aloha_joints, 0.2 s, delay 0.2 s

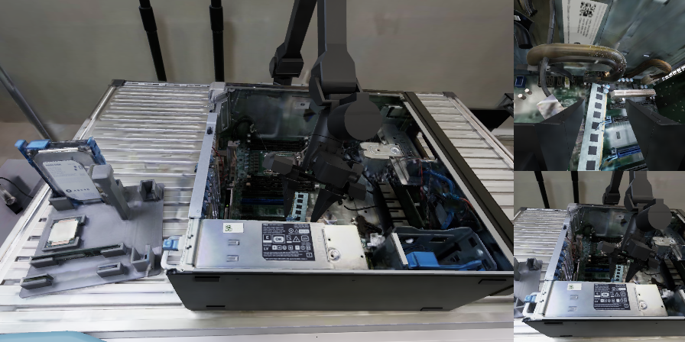R joints 42 111 64 -1 21 0, 398 273 70, 71 15 -69, 44 -85 27, 49. Camera 668 330 471, -57 -34 -75, -56 82 6
[0.731, 1.940, 1.118, -0.016, 0.369, -0.002, 0.57]

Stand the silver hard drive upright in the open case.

[0.737, 1.853, 1.159, -0.143, 0.372, 0.002, 0.58]
